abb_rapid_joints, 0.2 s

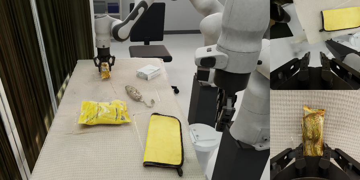R joints 130 -48 -137 -104 -44 134 54, 628 -365 28, 0 0 -100, -99 -13 0, 48. L joints 3 -41 38 -150 26 114 -5, 262 503 276, 0 -1 -100, -30 -95 0, 29. Camera 507 967 641, -4 -87 -50, -100 5 0
T_ROB_R: MoveAbsJ [130.4,-47.9,-137.0,-104.1,-44.0,133.8,53.6], vmax, fine, tool0;
T_ROB_R: g_MoveTo 48.1;
T_ROB_L: MoveAbsJ [2.9,-40.7,38.1,-150.4,25.9,113.9,-5.2], vmax, fine, tool0;
T_ROB_L: g_MoveTo 28.9;

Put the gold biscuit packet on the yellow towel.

T_ROB_R: MoveAbsJ [129.4,-45.9,-135.5,-104.3,-42.5,131.6,52.8], vmax, fine, tool0;
T_ROB_R: g_MoveTo 47.9;
